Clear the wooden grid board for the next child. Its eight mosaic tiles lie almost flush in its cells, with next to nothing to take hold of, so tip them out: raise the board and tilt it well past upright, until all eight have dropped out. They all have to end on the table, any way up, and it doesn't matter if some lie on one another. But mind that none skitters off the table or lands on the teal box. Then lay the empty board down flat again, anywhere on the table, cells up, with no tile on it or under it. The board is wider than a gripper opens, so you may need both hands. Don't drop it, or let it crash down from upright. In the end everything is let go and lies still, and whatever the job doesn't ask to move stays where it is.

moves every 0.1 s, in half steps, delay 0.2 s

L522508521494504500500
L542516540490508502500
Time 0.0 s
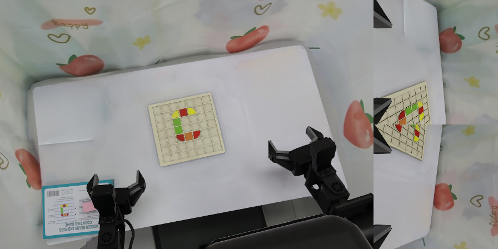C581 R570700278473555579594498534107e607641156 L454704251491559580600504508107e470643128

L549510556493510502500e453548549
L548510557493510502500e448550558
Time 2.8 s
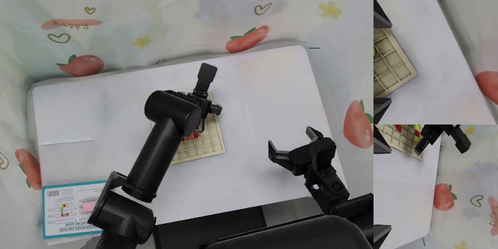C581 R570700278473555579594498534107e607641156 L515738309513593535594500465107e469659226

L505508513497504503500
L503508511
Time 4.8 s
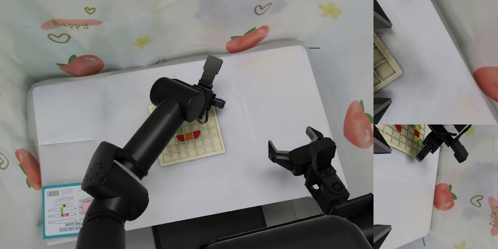C581 R570700278473555579594498534107e607641156 L518741314514593533592500462107e468650238

L503508503
L503510500e499494507
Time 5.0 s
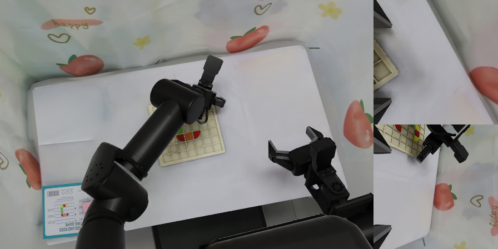C581 R570700278473555579594498534107e607641156 L518741316515592536592500461107e468651238

L501512499
L496510502
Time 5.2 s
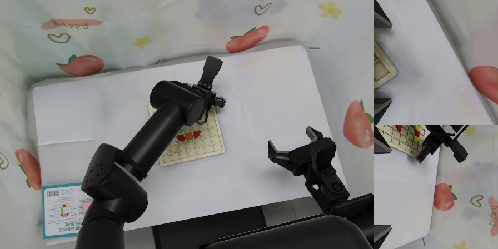C581 R570700278473555579594498534107e607641156 L519743315517591537592499461107e468650238

L499508501
L503508500
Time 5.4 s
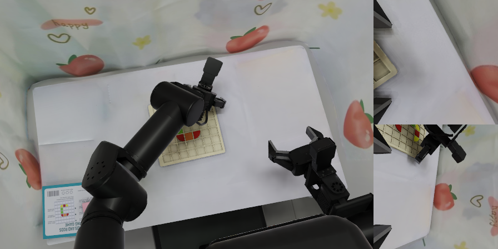C581 R570700278473555579594498534107e607641156 L518744316515592537592500461107e468650238

L506508500
L506506500
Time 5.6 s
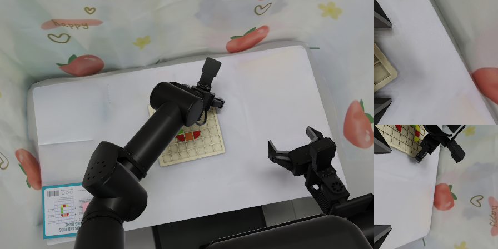C581 R570700278473555579594498534107e607641156 L518745316515592537592500461107e468650238

L506506500
L506506500
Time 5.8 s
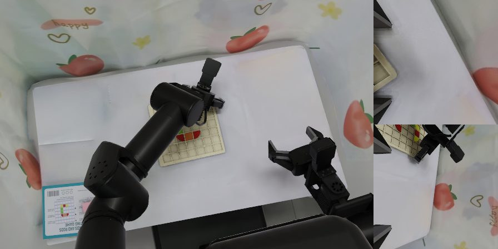C581 R570700278473555579594498534107e607641156 L518746316515592537592500461107e469650238

L501506501
L501506501
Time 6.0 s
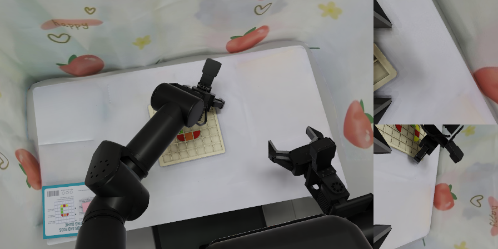C581 R570700278473555579594498534107e607641156 L518746315516592537592500461107e469649239

L500506500
L500500500
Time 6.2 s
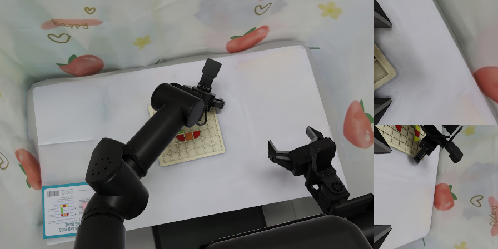C581 R570700278473555579594498534107e607641156 L518747316516591537592499461107e469648240

L500500500
hold
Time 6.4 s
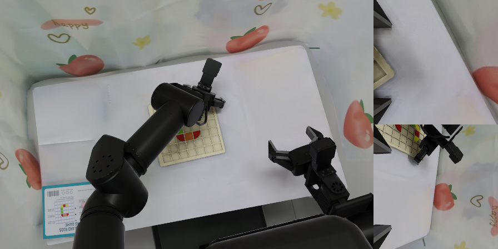C581 R570700278473555579594498534107e607641156 L518747316516591537592500461107e469648241

hold
hold
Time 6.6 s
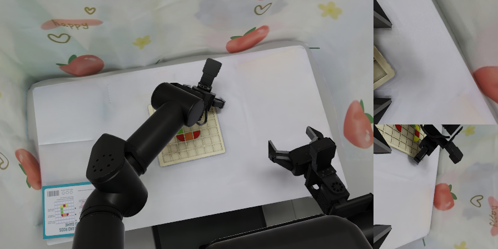C581 R570700278473555579594498534107e607641156 L518747316516591537592500461107e469647241

hold
Le501508493
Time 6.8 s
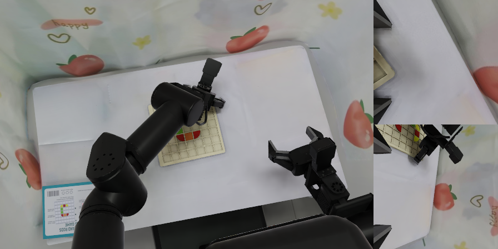C581 R570700278473555579594498534107e607641156 L518747316516591537592500461107e469647241

hold
L497500492
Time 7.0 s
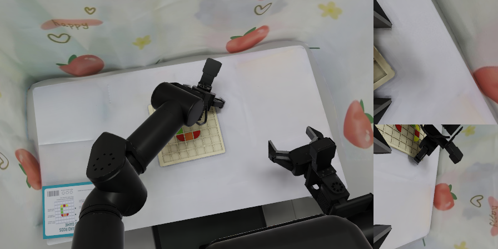C581 R570700278473555579594498534107e607641156 L518747316516591537592500461107e469647241

L491500483
L487502473
L484502468
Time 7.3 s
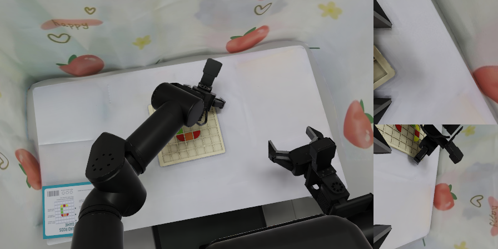C581 R570700278473555579594498534107e607641156 L518746315516591537592500461107e467648240

L488502458
L486502451
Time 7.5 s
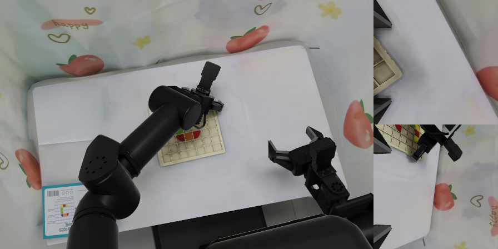C581 R570700278473555579594498534107e607641156 L517746312516591538592500461107e463649239

L485504438
L481504430
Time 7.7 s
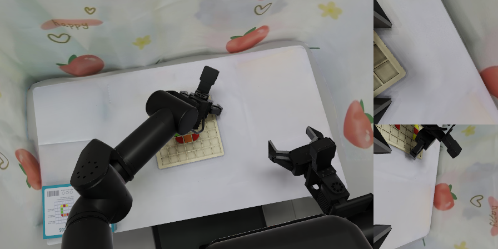C581 R570700278473555579594498534107e607641156 L515746308516591538592500461107e458651236

L481506424
L481506424
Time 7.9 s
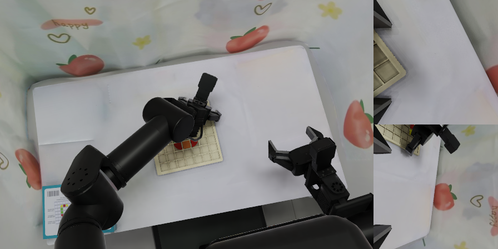C581 R570700278473555579594498534107e607641156 L514746302515591538592501461107e453652232

L481506421
L481504421
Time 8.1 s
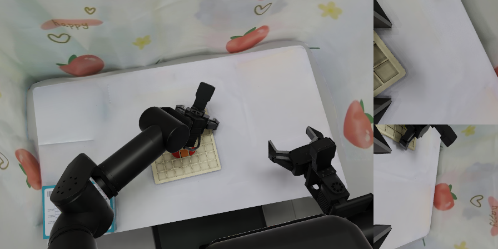C581 R570700278473555579594498534107e607641156 L512746295515591538592501461107e448654227

L483504420
L483506420
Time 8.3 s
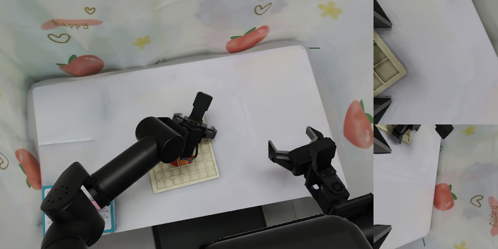C581 R570700278473555579594498534107e607641156 L510746288516591538592500461107e443655223

L483506420
L481506418
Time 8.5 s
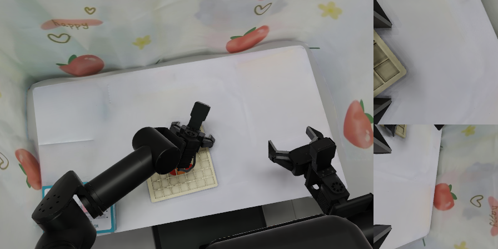C581 R570700278473555579594498534107e607641156 L508746281516591538592500461107e439656218

L480504420e468506438
L481504421e469504437
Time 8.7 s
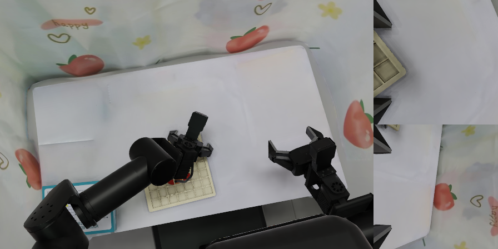C581 R570700278473555579594498534107e607641156 L506746273516591538592500461107e435656213

L483504420
L483502420
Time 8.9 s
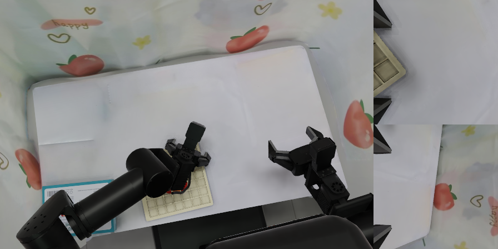C581 R570700278473555579594498534107e607641156 L505746268516591538592500461107e433656208

L483504428
L487504438
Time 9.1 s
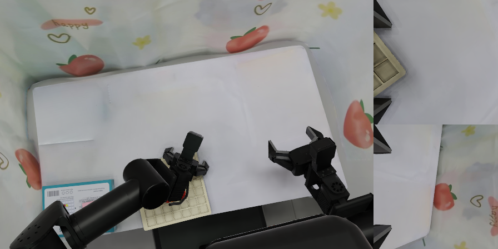C581 R570700278473555579594498534107e607641156 L503746259516591538592500461107e429656202

L491502455
L494502466
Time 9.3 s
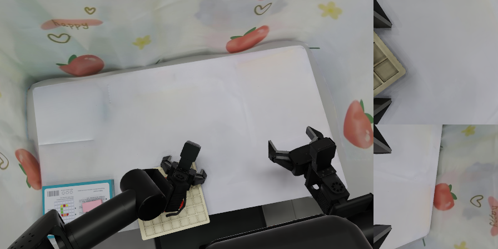C581 R570700278473555579594498534107e607641156 L501746253516591538592500461107e427655199

L498498487
L503496497
